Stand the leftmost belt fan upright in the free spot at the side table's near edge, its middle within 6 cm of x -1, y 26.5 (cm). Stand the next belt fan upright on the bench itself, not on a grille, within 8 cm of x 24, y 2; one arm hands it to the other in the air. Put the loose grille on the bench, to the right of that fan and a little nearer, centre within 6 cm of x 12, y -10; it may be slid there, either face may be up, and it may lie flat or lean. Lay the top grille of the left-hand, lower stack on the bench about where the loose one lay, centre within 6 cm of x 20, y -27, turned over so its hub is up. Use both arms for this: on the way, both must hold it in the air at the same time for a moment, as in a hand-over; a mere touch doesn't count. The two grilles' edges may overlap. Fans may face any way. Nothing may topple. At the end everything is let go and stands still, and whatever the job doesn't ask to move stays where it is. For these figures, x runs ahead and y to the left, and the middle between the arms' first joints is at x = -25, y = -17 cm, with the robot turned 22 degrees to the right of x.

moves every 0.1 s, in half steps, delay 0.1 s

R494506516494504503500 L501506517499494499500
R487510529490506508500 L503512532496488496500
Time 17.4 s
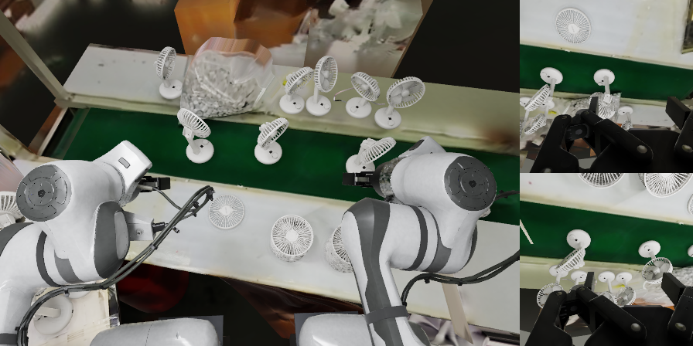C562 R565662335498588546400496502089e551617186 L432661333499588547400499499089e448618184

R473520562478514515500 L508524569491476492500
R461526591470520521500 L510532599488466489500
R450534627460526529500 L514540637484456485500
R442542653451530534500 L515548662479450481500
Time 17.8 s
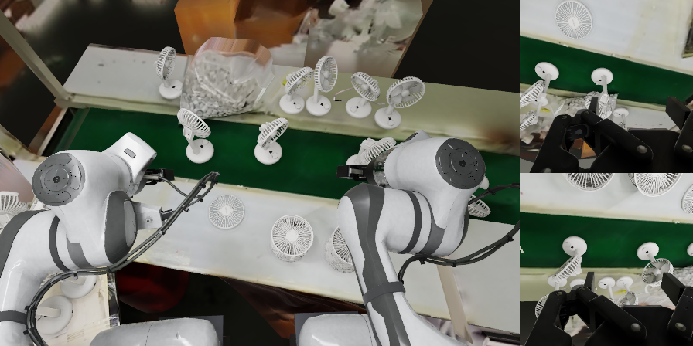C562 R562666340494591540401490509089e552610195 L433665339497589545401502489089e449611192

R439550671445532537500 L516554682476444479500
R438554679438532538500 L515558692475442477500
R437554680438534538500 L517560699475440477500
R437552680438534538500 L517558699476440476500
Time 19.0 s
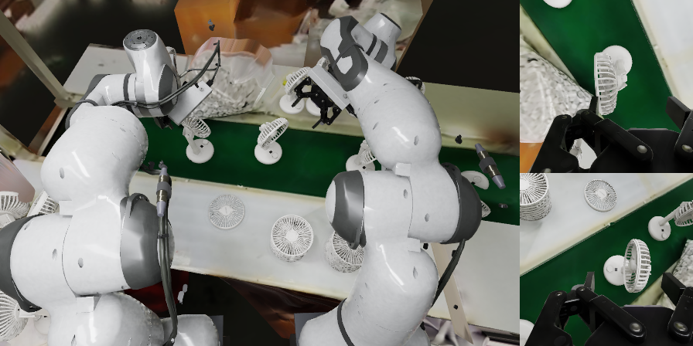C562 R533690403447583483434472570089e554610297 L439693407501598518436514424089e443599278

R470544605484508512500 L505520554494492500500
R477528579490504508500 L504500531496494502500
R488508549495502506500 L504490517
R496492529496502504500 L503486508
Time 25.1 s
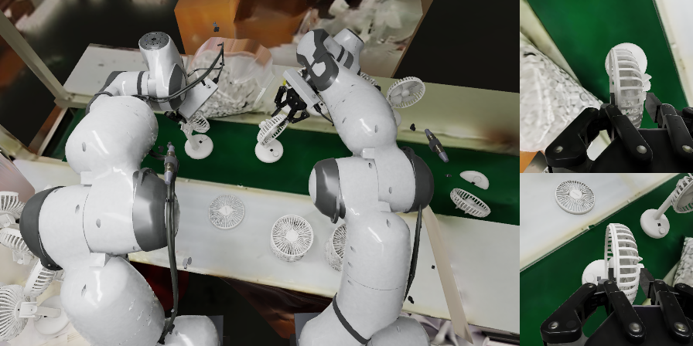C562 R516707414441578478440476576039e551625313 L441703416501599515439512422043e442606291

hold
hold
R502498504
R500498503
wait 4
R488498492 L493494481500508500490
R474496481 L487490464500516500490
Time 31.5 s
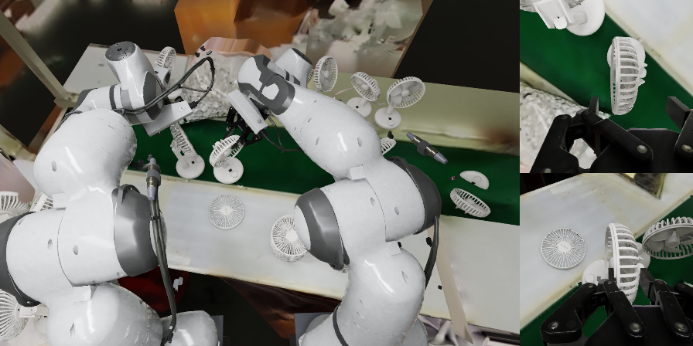C562 R477702388441578479439475575039e540607293 L431700401507599512414512451089e440599280

L501498496
L500498497
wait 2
L504500487500504500500
L506500476501508501500
L509512473501510501500
L510522471501510501500
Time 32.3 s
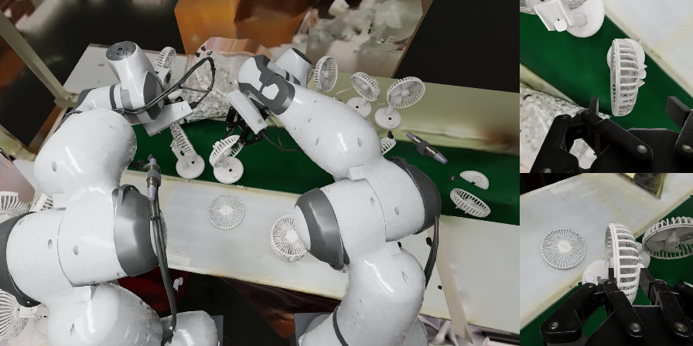C562 R477702388441578479439475575039e540607293 L431701400507599511413512451089e440599280

L509540478501508501500
L508554488504508501500
L506556497504506501500
L504554501506506500500
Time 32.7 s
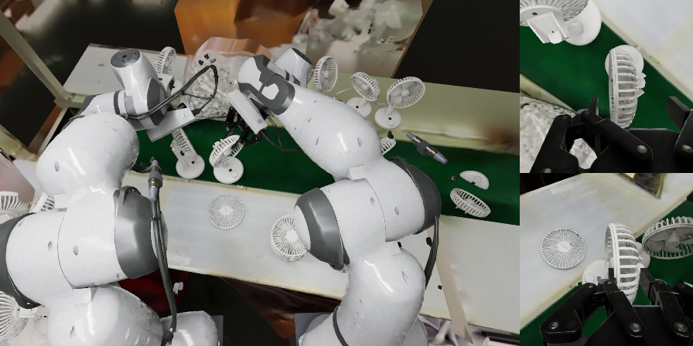C562 R477702389441578479439475575039e540607293 L433705398507599510412511453089e440599279

L502540504506506500500
L500524506506506500500
L500514506506504500460
L500508503506504500460
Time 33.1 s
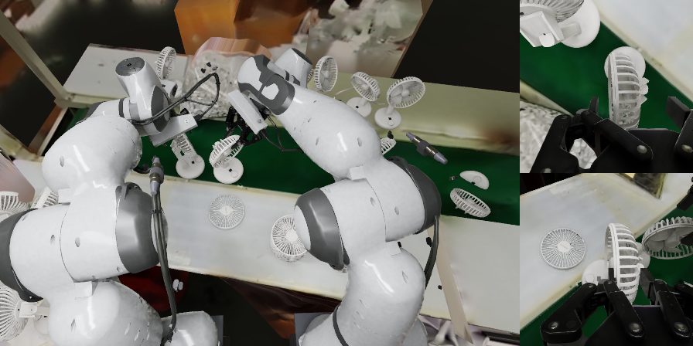C562 R477702389441578479439475575039e540607293 L433710397507599510412511453088e440600281

L500506503506504500460
L500506503506504500460
L501506501503504500460
L501504499503502500460
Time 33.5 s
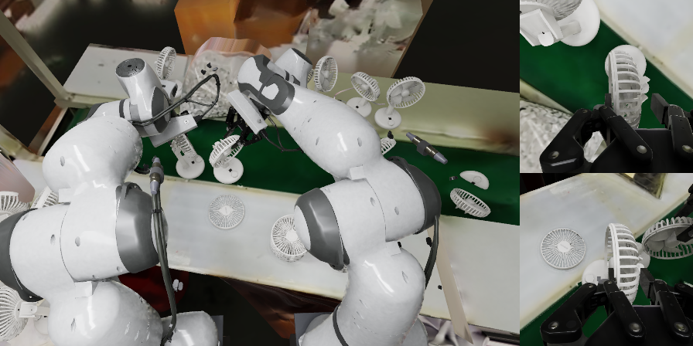C562 R477702389441578479439475575039e540607293 L433711398507599511412511455047e440600281

L501502499501502499460
L501502499501500499460
L501502499501500499460
L501502499501500499460
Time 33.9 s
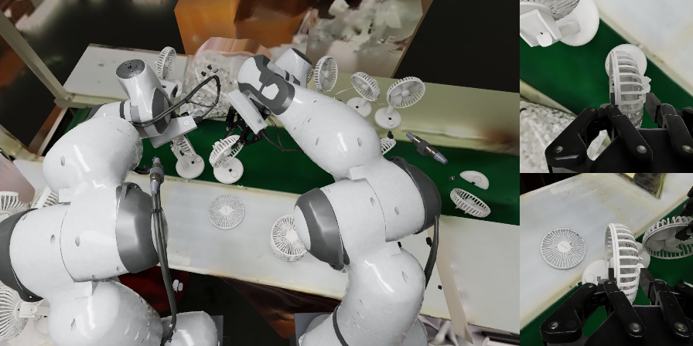C562 R477702389441578479439475575039e540607293 L433711398506599512411511456043e440600281

hold
hold
hold
hold
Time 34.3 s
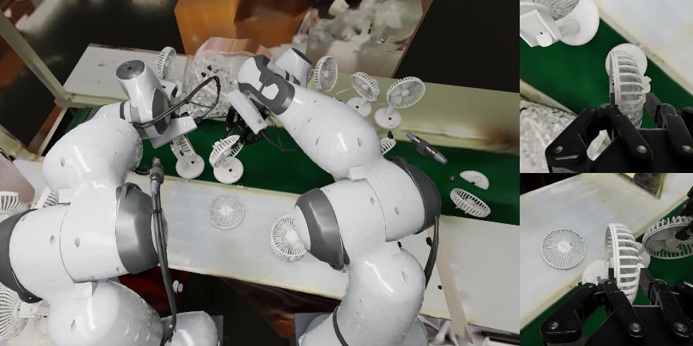C562 R477702389441578479439475575039e540607293 L433711398506599512411511456043e440600281

L503486497
L503470497
L504456498
L504442498
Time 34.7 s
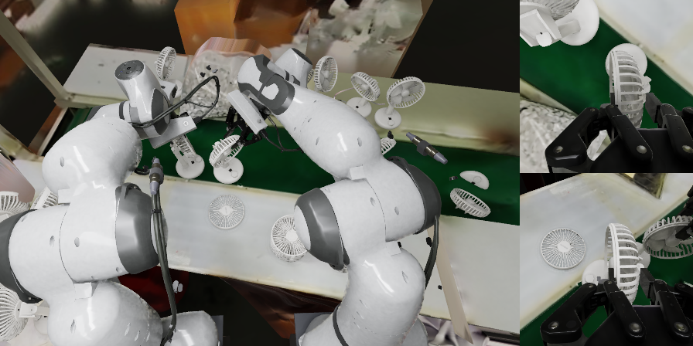C562 R477702389441578479439475575039e540607293 L433711398507599513411512456043e440600280

L501444499
L501448499
L501458501
L500466503
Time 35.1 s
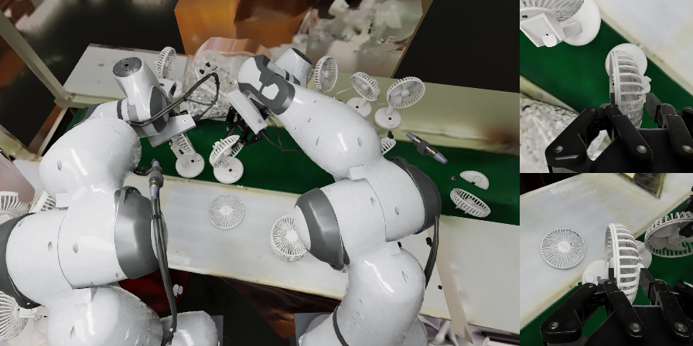C562 R477702389441578479439475575039e540607293 L433708398507599513411512456043e440599279

L500470503
L500470503
L500472506
L500478506
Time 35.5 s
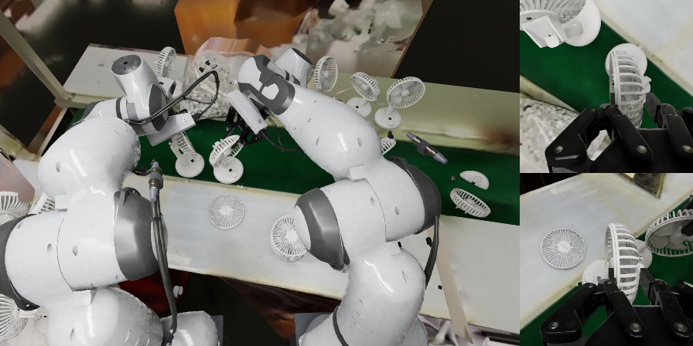C562 R477702389441578479439475575039e540607293 L433706398507599512411512456043e441599278

L499488504
hold
L500504500
L500506500
